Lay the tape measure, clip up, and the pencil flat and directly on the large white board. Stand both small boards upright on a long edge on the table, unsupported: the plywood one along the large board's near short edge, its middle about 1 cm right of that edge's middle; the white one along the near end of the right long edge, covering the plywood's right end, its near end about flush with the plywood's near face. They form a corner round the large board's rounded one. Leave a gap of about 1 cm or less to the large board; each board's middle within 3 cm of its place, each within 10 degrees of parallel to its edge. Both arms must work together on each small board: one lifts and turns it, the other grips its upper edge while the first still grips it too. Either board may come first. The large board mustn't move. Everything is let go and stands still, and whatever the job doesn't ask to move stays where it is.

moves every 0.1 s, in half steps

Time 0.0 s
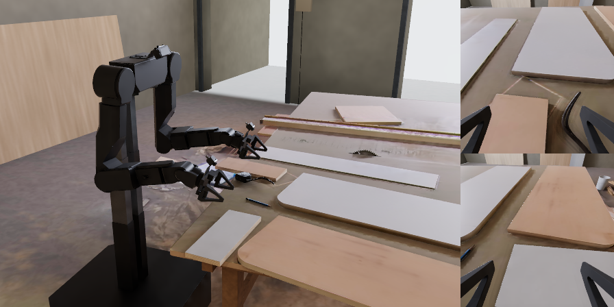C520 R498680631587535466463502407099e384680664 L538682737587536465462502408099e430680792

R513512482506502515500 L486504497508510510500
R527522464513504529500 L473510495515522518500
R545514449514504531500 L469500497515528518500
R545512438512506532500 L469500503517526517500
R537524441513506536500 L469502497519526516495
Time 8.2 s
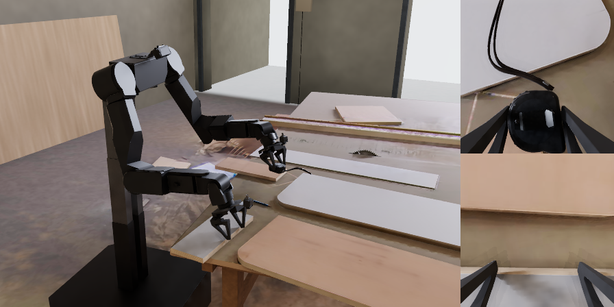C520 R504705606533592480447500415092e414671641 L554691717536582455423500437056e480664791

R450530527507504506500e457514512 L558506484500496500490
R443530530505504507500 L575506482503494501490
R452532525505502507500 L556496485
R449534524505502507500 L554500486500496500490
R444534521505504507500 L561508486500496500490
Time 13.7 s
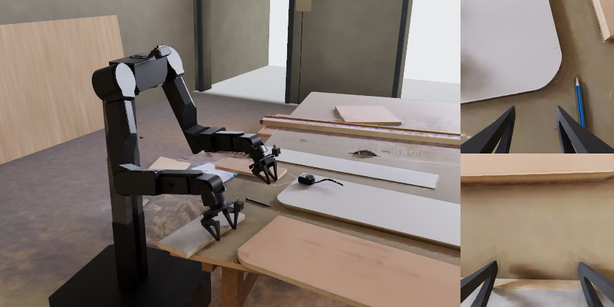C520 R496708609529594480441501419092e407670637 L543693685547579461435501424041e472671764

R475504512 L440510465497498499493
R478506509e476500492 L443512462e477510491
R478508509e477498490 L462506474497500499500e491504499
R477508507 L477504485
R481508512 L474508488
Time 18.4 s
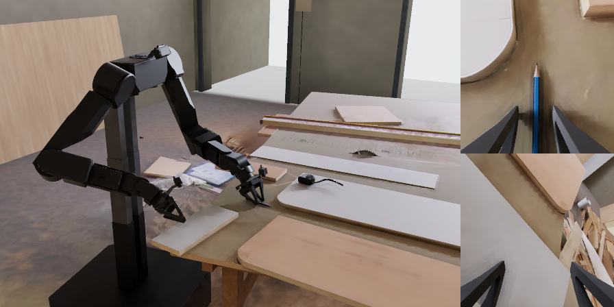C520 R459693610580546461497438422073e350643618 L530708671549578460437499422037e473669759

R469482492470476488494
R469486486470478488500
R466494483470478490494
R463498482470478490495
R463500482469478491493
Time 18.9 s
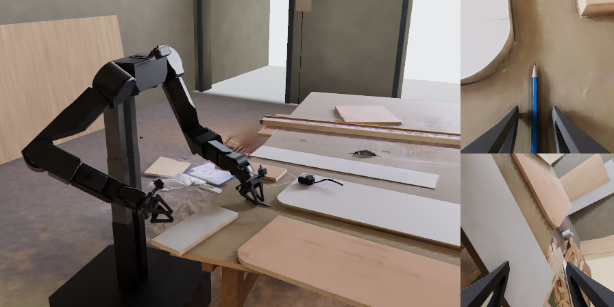C520 R450691611592527472505420440064e343635618 L530708671549578460437500423037e474669760

R465502481469478491500
R468508482469478491494 Le515492505
R468512482469480491500 Le515492505
R471522481470480490495
R474530487470478490500
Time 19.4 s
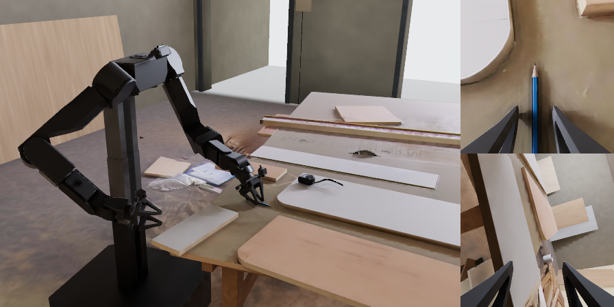C520 R440693610599512488507407464056e341634618 L530708671549578460436500423037e476668760

R484540485470480490500
R496544489472482489500
R511536485474484488500
R515532484477486490500
R517526487481488490500
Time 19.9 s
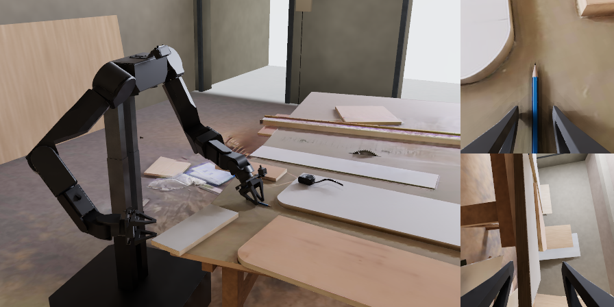C520 R437702610600504504505401486055e345642622 L530708671549578460437500423037e476668760

R517516489489496493500 Le512492504
R519510493490496495500 Le514492503
R522506496489492493500
R528508494488492492500
R526510496488492492500
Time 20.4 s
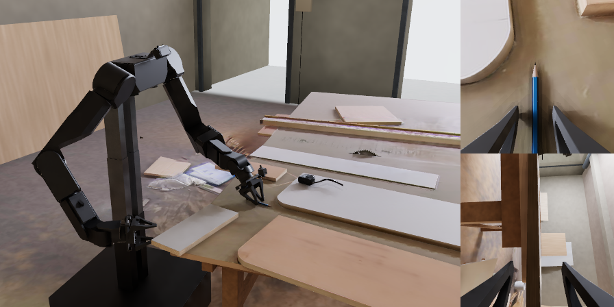C520 R437705609599502511503400495055e349646623 L530708671549578460437500423037e478667761

R522512496488492492500
R522508496491494493500
R523502493496498495500
R523496498
R521492499
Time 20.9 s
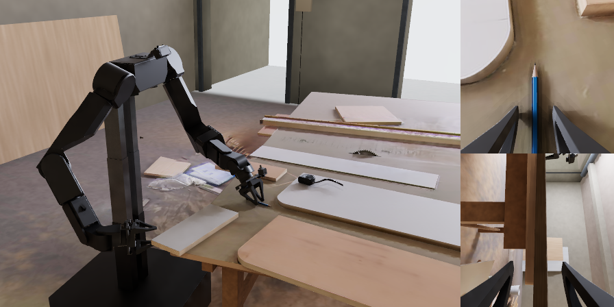C520 R437708609599501514502400499055e352649623 L530708671549578460437500423037e478667761

R523492498
R523492498
R523492498
R516492498
R508496499
R504498500
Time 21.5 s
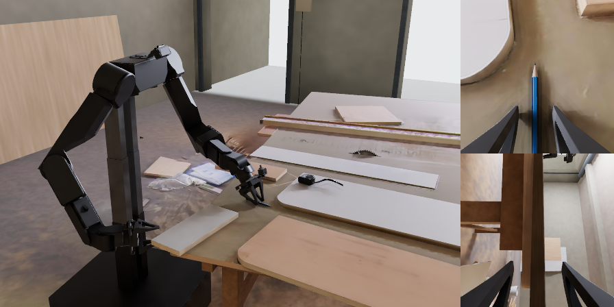C520 R439707609599500514500400500055e353650623 L530708671549578460437500423037e478667761

hold
hold
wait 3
L500500500499500498462
L500500500499500498462
L503500501500500500476
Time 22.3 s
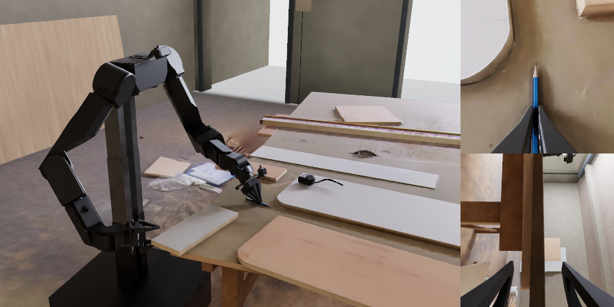C520 R440707609599499515499400500055e353650623 L530708671549577460436500423006e478667761

L503500501500500500494
L503500501499498498494
L503500501500498500494
R517500506 L503470501
R536500510 L506440500
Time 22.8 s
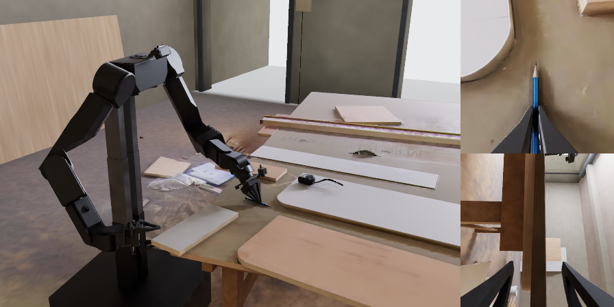C520 R441707609599500514500400500055e354651623 L529707672547579462437500422006e479666761

R547496512 L512418498
R547494516 L544424492495502493494
R543494518 L566442492495502493494
R541496519 L576464503
R527494515 L582488514
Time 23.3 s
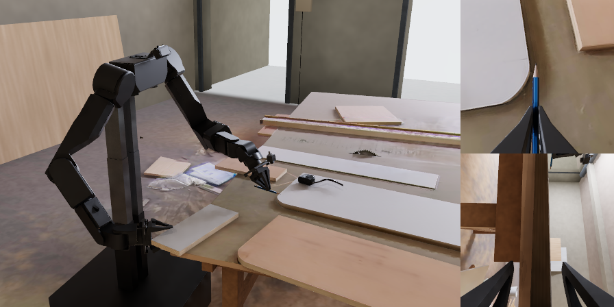C520 R451707611599500514500400500055e358653623 L540694670549577459435500424006e486661761

R517494511 L584500513
R507496508 L584504513
R507498508 L586506512
R505496507 L583508511
R505496507 L574512510
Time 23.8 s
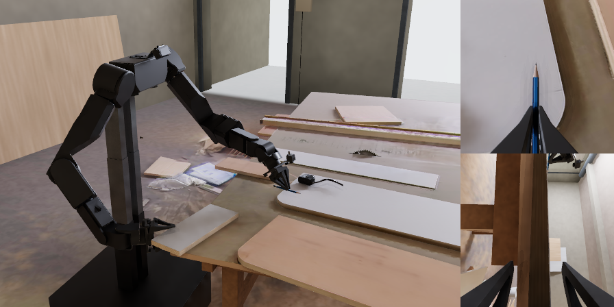C520 R452707611599500514500400500055e359653623 L559695673550577460436502423006e494653758

R502496506 L550508507
R502496506 L530516499
R502498506 L517522487
L515526488
L513518489
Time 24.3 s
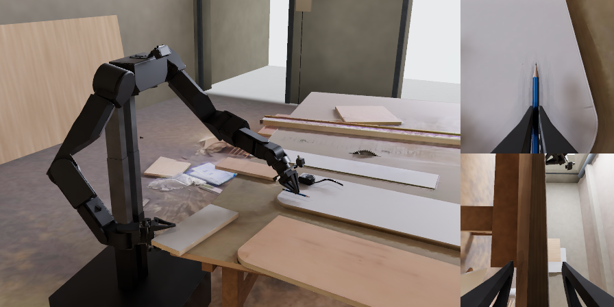C520 R453707612599499514499400500055e359654623 L567701675550578461437502423006e498648755

L510512488
L508508486
L505506485
L505504485
L501500485
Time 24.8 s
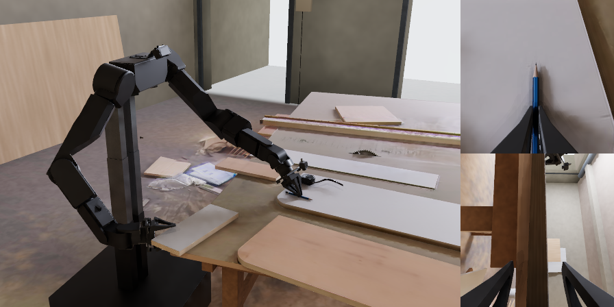C520 R453707612599499514499400500055e359654623 L570704676550578462437503422006e499645752

L500500483
L500504483
L497504486
L493504488
L493500488
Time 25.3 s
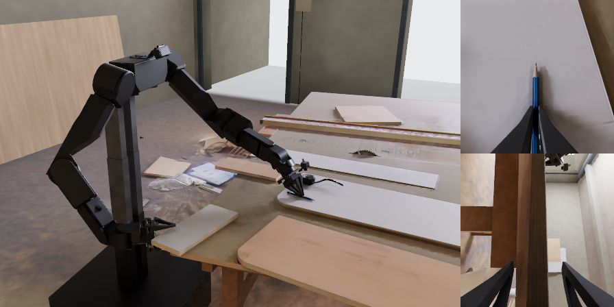C520 R453707612599499514499400500055e359654623 L572704675550577461437503423006e500644751

L493502488
L491502488
L491504488
L491500488
L493500492
L496500495
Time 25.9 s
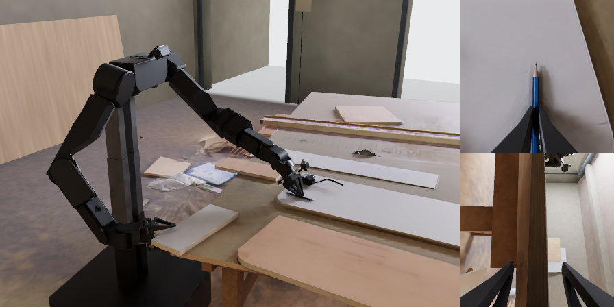C520 R453707612599499514499400500055e359654623 L571704674550577461437502423006e500644750

hold
hold
R500500500500498500460 L499500498500500500524
R500500500500498500460 L499500498500500500524
R499500498500500500460 L499500498500500500520
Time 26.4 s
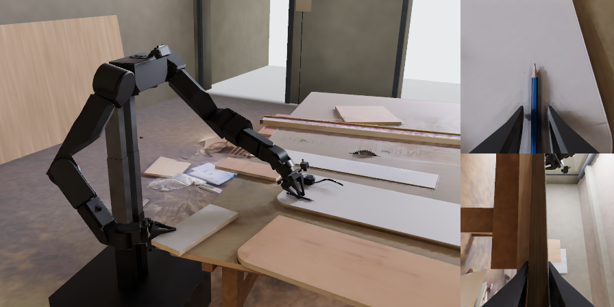C520 R453707613599499515499400500020e359654623 L571704673550577461437501423028e500644750

R500500496500500500479
R499500496500500500483
R500500496500500500482
R500500496500500500482
R500464496 L492470507
R500428496 L485436512
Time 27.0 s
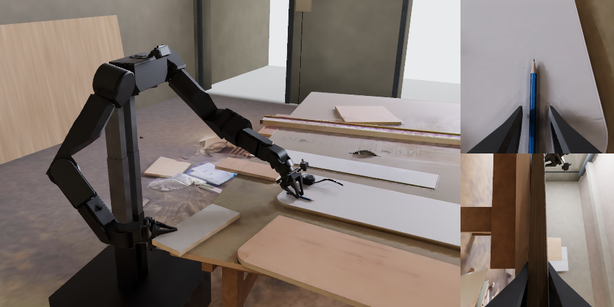C520 R454705612599501513501400498018e358652622 L568702674547580463437501422029e499645751

R506422511507494512490 L475424503493518492500
R520428518517490521490 L476426498489532489500
R540424526520490520490 L468436499492536490500
R540426532520488518490 L461444498494536489500
R537430535520488520490 L456448495494536489500
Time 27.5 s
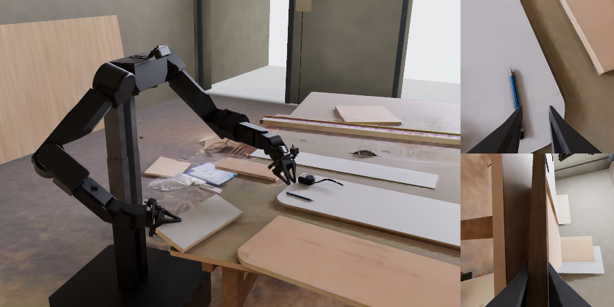C520 R457697613596524516527406481018e355635610 L559688672539574445419499441029e499648764

R539436535521490522490 L454448496495536491500
R542434531519488523490 L454450498495536491506
R549430528519488521490 L456452497495536491506
R548432525519490521490 L455454500496536491508
R550434524519490521490 L457452499496536491506
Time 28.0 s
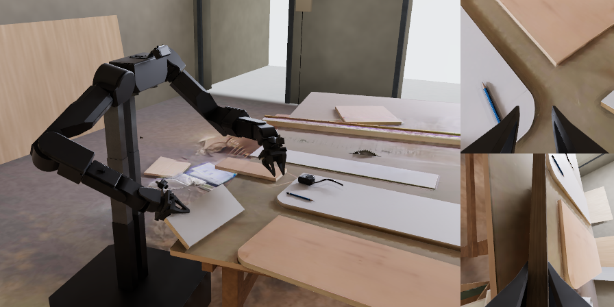C520 R464691618584546528554424463018e361623600 L546678669521569431405499470037e501647771

R550436526517490521490 L456448497499536492508
R551436521517492521490 L461448498503534492505
R552440519517492521490 L457450495508534493507
R553442516516492520490 L456456495512534493506
R555448515519494521490 L454458496512534493508
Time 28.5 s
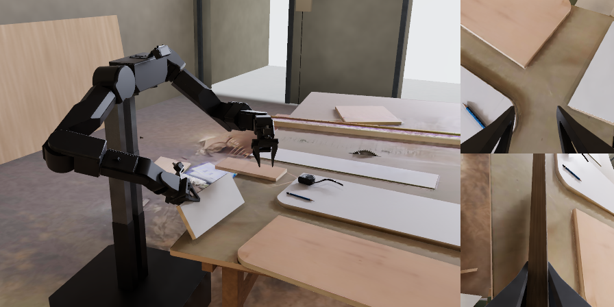C520 R472682625566562542575450456018e372620596 L533668667500573431400501500047e505641772

R555460509517498523490 L451460495512534493506
R556470507518500525490 L445466491512536493507
R556470507518500525490 L443470490512536493505e513476474
R556474502517500523490 L440476484511534496500e509480469
R551478500516502520490 L446480482506528498500
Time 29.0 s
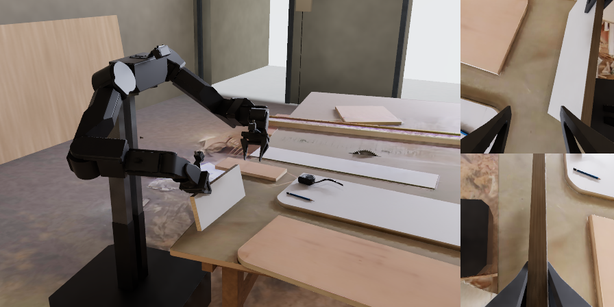C520 R482677629547570555586480453018e388625595 L520662666483579441404500529054e508636767

R540486498513502517490 L462486489507522495500
R525490493507502506490 L480492497505514496500
R522492496506502504490 L481496494505512496500
R521490499507502508490 L479498495505512496500e514472491
R527486503507500508490 L478496493505514496500e515468490
